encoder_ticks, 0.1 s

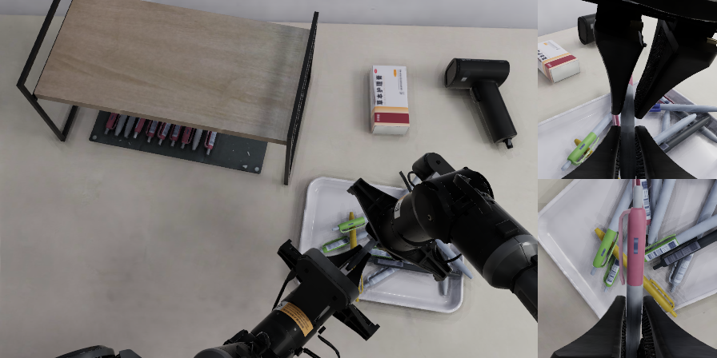R joints 25 98 -63 6 51 64, 299 -146 126, 13 15 -98, -65 -73 -20, 12. L joints -68 119 -50 -32 -47 12, 268 -115 120, 70 -64 -32, -68 -73 0, 9. Camera 81 0 877, 37 2 -93, 5 -100 0
2331,3161,1334,2112,2631,2778,12,1275,3401,1480,1686,1512,2183,9

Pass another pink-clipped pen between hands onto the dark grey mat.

2332,3161,1333,2112,2631,2779,20,1274,3403,1481,1686,1509,2181,0
